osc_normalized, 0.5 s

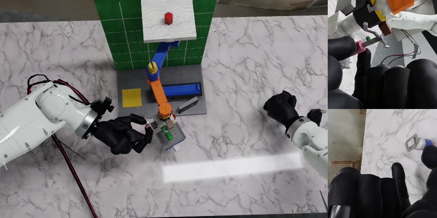R 504 -419 65, 44 -47 -76, -73 -68 0, 36, tips -21 -132 200, -8 -174 194, -30 -137 94, -13 -136 82, 2 -128 80. L 391 16 227, 54 -77 -33, -82 -57 -2, 11, tips -25 157 181, -17 164 175, -29 139 86, -18 136 76, 1 130 70. Camera 165 -24 1124, 29 0 -96, -2 -100 0

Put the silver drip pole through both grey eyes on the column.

[0.000, 0.000, 0.000, 0.000, 0.000, 0.000, 0.23, 0.000, 0.000, 0.000, 0.000, 0.000, 0.000, 0.000, 0.000, 0.000, 0.000, 0.000, 0.000, 0.000, 0.000, 0.000, 0.005, 0.004, -0.053, 0.000, 0.000, 0.000, 1.00, 0.000, 0.000, 0.000, 0.000, 0.000, 0.000, 0.000, 0.000, 0.000, 0.000, 0.000, 0.000, 0.000, 0.000, 0.000]
